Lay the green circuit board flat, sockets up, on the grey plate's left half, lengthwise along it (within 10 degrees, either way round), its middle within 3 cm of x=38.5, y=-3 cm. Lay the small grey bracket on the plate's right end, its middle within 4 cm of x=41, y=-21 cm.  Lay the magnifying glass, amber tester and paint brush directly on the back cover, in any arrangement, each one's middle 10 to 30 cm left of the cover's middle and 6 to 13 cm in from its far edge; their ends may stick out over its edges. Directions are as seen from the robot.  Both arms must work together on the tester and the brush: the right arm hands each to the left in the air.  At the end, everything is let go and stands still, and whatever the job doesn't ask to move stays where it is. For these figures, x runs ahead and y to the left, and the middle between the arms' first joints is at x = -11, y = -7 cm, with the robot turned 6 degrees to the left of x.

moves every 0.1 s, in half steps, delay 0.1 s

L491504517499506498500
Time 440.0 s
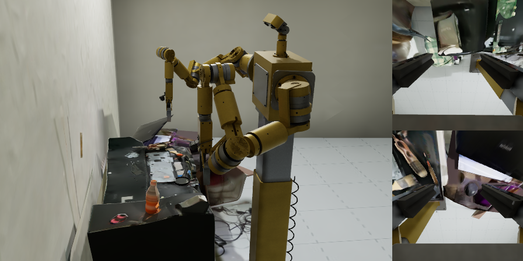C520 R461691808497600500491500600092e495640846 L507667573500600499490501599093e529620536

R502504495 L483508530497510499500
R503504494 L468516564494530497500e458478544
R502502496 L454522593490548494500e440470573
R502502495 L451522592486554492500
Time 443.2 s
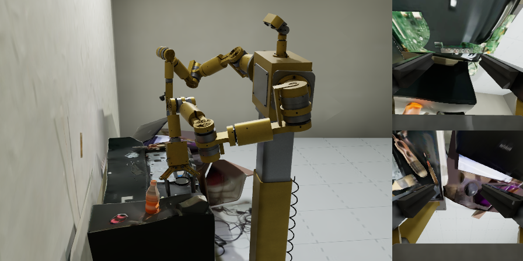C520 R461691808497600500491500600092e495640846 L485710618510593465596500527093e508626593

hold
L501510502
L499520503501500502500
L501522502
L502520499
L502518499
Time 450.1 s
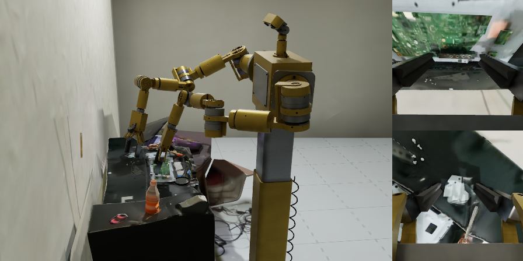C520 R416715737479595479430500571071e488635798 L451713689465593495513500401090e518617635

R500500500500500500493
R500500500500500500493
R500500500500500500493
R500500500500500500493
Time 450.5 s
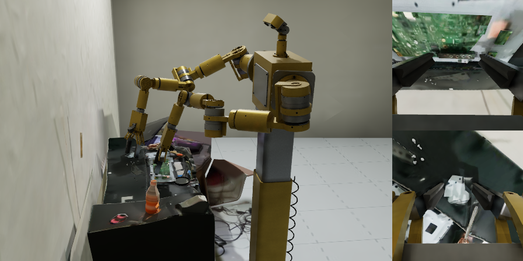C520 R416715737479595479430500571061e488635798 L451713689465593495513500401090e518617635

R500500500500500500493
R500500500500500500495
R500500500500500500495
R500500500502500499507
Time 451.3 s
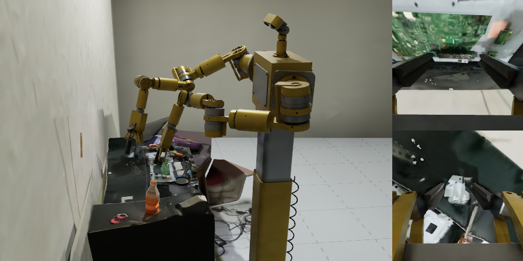C520 R416715737479596479430500571060e488634798 L451713689465593495513500401090e518617635

R500486500 L500482500
R500472500 L500462500
R517448502 L512442498513482495500
R537430504 L528432493526464490500
R568450510 L536450486531454485500
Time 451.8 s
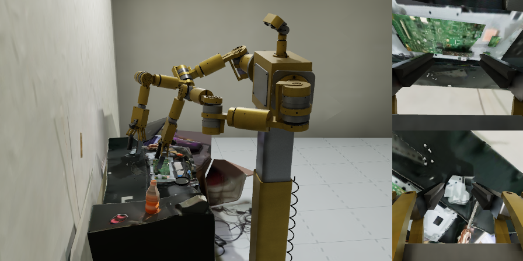C520 R420707736480596479430501571060e488634799 L454705689468595498522506403090e515613631

R596472512 L546472483533448481500
R607500515500500504500 L550488483533448477500
R608518517 L548496480529448474500
R577542514 L546502481526446474500e484514424
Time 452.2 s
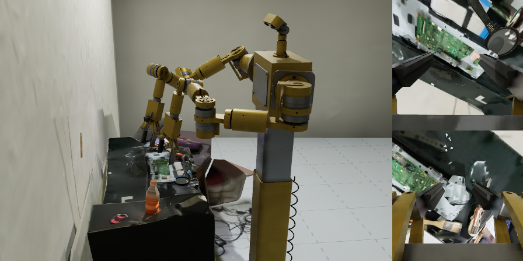C520 R440701738478595479431500572060e490642809 L464699687481597511560521423090e508611614

R542556509 L547504482525448472500e489520424
R522548506 L551504480523448471500
R507536505 L554508481521446468500
R501524502 L555522480518450467500
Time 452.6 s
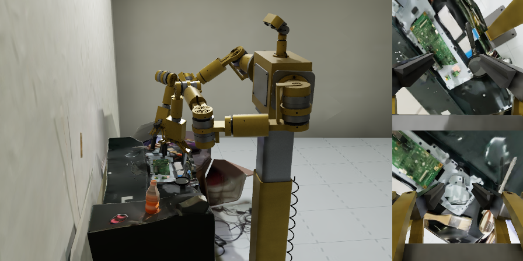C520 R448710739478595479430500572060e494650813 L476699683495597524590515459090e506616599

R501518502 L557534479516452468500
R501510502 L539540483510474481500
L521544488503494494500
L510526494
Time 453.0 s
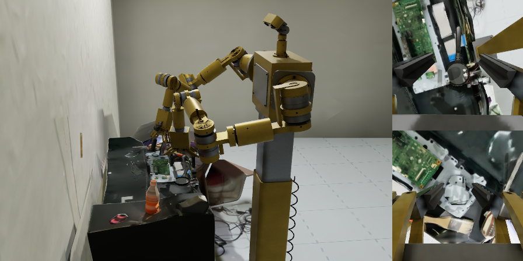C520 R449713739478595479430500572060e495651814 L485706681505594533599501485090e508625588

L503508498
hold
hold
L498510504500500500460
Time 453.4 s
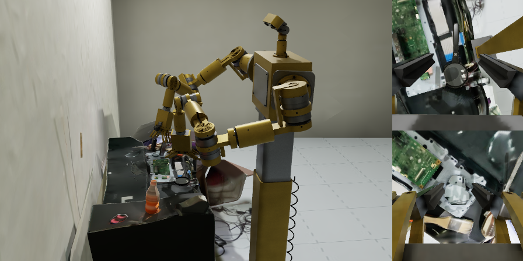C520 R448713739478595479430500572060e495651814 L487708680505594534599500485090e508627587

L495520507500498500460
L498524508500498500460
L502522508499500498477
L502518508499500498494
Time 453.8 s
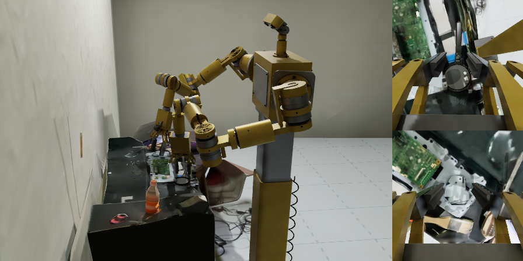C520 R448713739478595479430500572060e495651814 L485711681505594534599500486042e509629588

L501516506
L502510503
hold
hold
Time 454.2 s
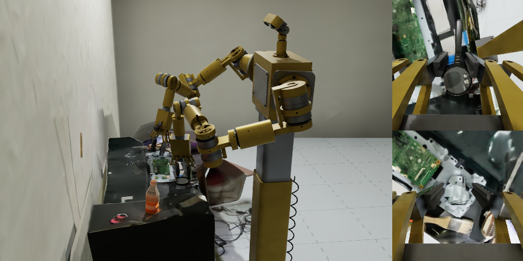C520 R448713739478595479430500572060e495651814 L485714683505594534599499486038e509630590

hold
hold
R500500500500500500517 L500500500500500500462
R500500500500500500517 L500500500500500500462
R500500500500500500512 L500500500500500500475
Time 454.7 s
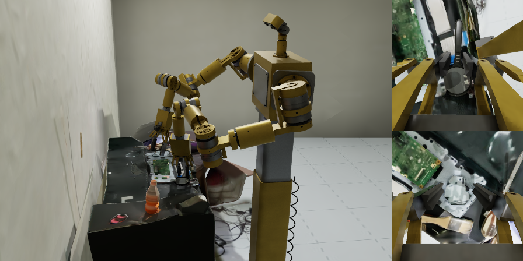C520 R448713739478595479430500572069e495651814 L485714683505594534599499486021e509630590

L500500500500500500486
L500500500500500500486
L500500500500500500486
hold
R500482500 L500482500
R500462500 L500464500
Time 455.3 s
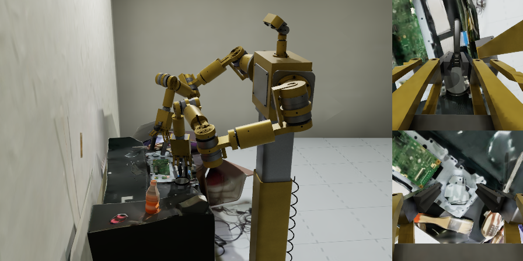C520 R449713740478595480430500572076e495651814 L486714682505594533599499486015e509629589

R507440528500508500500 L482434485501486502490
R515422556498516501500 L465410471501470502490
R525448592499526503500 L436434444499454503490
R532478617500534504500 L413466423499442503490
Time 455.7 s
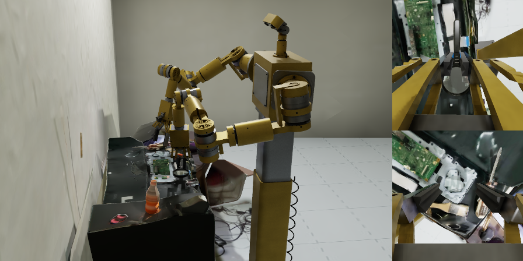C520 R452701748477595481437500578076e493648819 L481701678500594534600499503015e507624585

R537500631500536504500 L416488417500438500490
R538508632498534505500 L423498422500438500490
R537522626500528504500 L426502427500438500490
R533536619501524502500 L430502429500440500490
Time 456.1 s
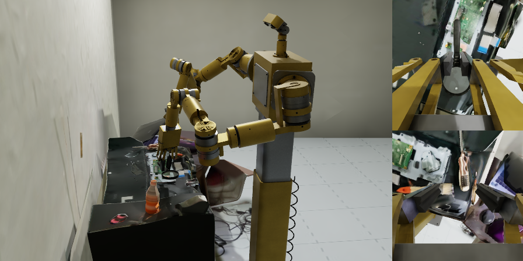C520 R461700771470594485459502591076e498646840 L463698662484594530587500549015e508622576

R516538601506514503500 L430502429498438501490
R501534566505508504500e523428565 L431502431498438501490
R495514524 L431502431500440500490
R500506509 L430502429500440500490
